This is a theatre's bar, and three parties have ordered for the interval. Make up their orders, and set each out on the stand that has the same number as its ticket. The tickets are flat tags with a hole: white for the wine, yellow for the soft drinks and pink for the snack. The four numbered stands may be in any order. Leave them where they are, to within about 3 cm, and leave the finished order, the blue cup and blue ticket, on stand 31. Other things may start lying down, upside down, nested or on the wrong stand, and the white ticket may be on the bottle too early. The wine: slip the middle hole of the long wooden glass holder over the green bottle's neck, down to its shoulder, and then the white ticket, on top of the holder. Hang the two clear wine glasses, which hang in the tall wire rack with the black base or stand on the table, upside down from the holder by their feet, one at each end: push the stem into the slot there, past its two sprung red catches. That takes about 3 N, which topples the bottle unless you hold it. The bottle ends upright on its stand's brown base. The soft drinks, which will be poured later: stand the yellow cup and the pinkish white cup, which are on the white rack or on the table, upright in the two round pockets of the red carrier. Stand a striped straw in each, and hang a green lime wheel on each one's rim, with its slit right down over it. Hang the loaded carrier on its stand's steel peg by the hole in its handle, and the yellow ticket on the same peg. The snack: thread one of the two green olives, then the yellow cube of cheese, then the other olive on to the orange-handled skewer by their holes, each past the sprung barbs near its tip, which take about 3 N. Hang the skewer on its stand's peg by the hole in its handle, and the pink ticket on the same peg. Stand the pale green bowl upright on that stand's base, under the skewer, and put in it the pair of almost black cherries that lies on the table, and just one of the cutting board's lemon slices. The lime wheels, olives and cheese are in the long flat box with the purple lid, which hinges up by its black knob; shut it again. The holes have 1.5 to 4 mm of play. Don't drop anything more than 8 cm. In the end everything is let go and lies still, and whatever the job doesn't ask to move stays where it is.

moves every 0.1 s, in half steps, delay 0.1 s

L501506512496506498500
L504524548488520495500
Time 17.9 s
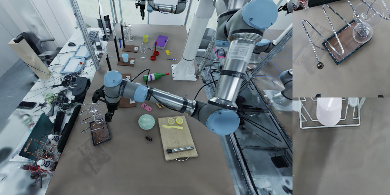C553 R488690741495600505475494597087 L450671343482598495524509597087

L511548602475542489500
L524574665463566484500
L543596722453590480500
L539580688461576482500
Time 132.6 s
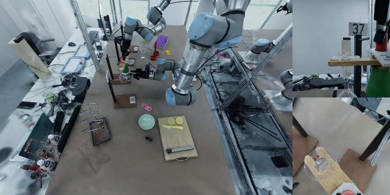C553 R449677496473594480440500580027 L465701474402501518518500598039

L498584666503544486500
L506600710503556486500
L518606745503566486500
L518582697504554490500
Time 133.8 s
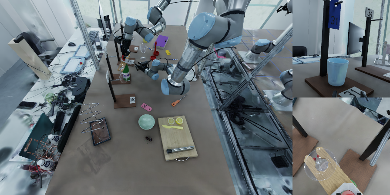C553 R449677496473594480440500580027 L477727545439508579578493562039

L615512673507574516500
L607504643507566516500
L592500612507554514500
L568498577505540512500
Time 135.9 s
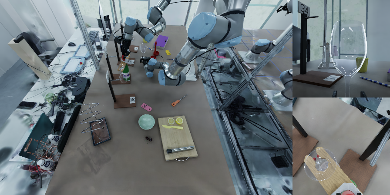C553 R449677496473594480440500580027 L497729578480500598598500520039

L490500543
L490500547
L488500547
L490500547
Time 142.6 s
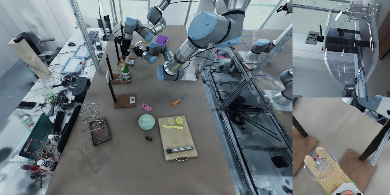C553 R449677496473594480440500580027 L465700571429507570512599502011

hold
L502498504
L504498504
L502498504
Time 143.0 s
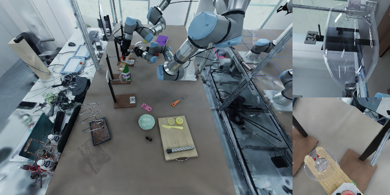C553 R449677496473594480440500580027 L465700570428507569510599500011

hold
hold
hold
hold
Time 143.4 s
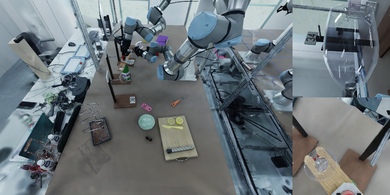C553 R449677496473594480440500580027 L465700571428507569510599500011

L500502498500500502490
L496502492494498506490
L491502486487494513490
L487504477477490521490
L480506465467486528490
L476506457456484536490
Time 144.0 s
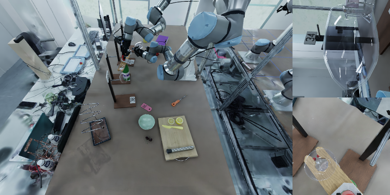C553 R449677496473594480440500580027 L464700570427507568505600496011

L473504449448480543490
L471502441438478547490
L469500435430476551490
L468498429423474554490
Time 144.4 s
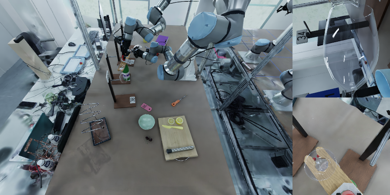C553 R449677496473594480440500580027 L461700564421507560490596475011

L470496425417472554490
L472492421413472554490
L476490419408472553490
L478488419408472551490
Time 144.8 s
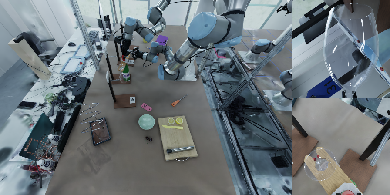C553 R449677496473594480440500580027 L457700555413507549474578443011

L482486419408472547490
L484484423410472542490
L488484426414472538490
L491484432420474534490
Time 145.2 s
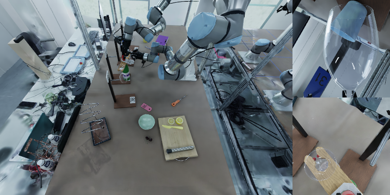C553 R449677496473594480440500580027 L455698546407504536470545416011

L493484438427478530490
L495484448439480523490
L498486458451484518490
L498490468465488512490
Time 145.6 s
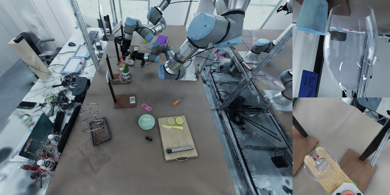C553 R449677496473594480440500580027 L454696538403501526475514404011

L501494480476492507490
L499496488486496505490
L500498494492498502490
hold
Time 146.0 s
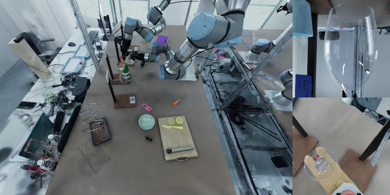C553 R449677496473594480440500580027 L454695535402500522478501402011

hold
hold
hold
L497496488
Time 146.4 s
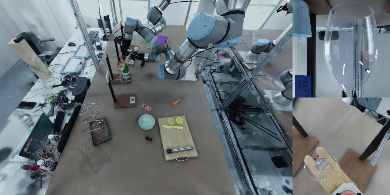C553 R449677496473594480440500580027 L454695535402500522478500402011

L495492476
L494490466
L490490458
L490490456
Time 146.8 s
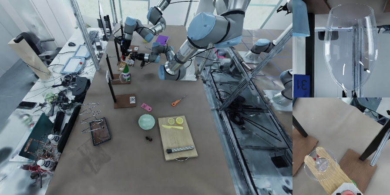C553 R449677496473594480440500580027 L454694533402500522478500402011

L488490457
L490492460
L490494462
L490498464
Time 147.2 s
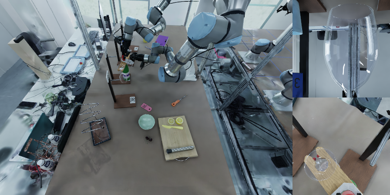C553 R449677496473594480440500580027 L453693528402500522478500402011

L490498466
L490500466
L490500466
L493500474
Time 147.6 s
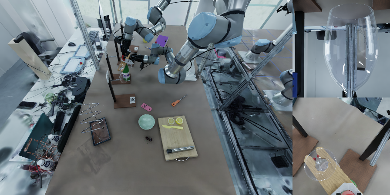C553 R449677496473594480440500580027 L452693525402500522478500402011

L493500474
L493500476
L493500478
L493500478
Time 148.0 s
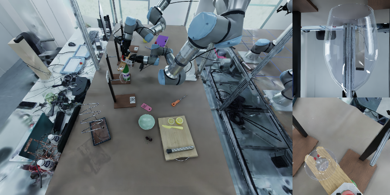C553 R449677496473594480440500580027 L452693522402500522478500402011

L493500478
L493502478
L493502482
L495504486
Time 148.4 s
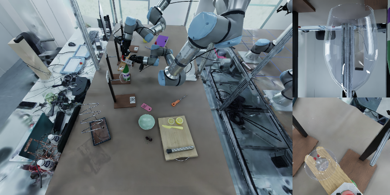C553 R449677496473594480440500580027 L451693519402500522478500402011

L496508490
L496510494
L496510496
L496512496
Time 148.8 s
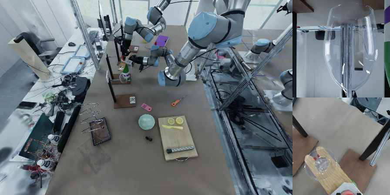C553 R449677496473594480440500580027 L451694518402500522478500402011

L498512496
L498512496
L498512496
L498512496
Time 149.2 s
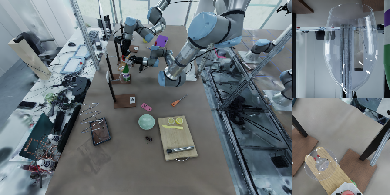C553 R449677496473594480440500580027 L451695518402500522478500402011

L498512496
L500512498
L500512498
L500512498
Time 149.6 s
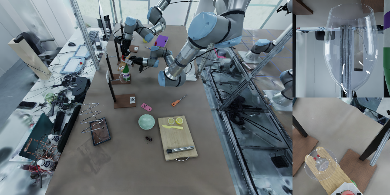C553 R449677496473594480440500580027 L450696518402500522478500402011

L500512498
L500512498
L500510498
L500508498500500500529
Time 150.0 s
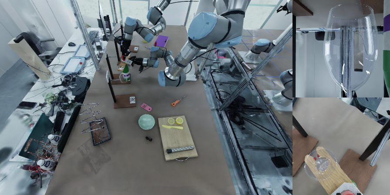C553 R449677496473594480440500580027 L450697518402500522478500402011

L500506498500500500529
L500504498500500500529
L500504498500500500529
L500502498500500500521
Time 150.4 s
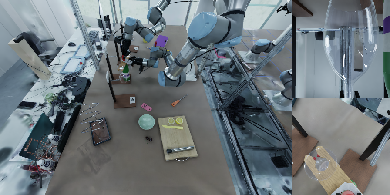C553 R449677496473594480440500580027 L450697518402500522478500402026

L500502500500500500506
hold
hold
hold
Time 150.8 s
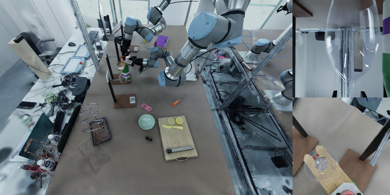C553 R449677496473594480440500580027 L450698518402500522478500402039

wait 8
L528500495
L581500482
L607500475
L593500475
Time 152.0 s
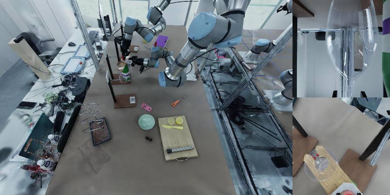C553 R449677496473594480440500580027 L454697517402500522478500402039

L567500481
L537500486
L520502491
L508502494
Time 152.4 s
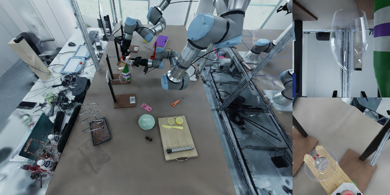C553 R449677496473594480440500580027 L463697515402500522478500402039

L504502496
hold
hold
hold
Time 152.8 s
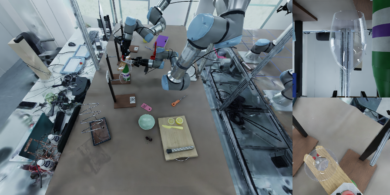C553 R449677496473594480440500580027 L464698515402500522478500402039

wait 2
R500500500500500500529
R500500500500500500529
R500500500500500500529
R500500500500500500529
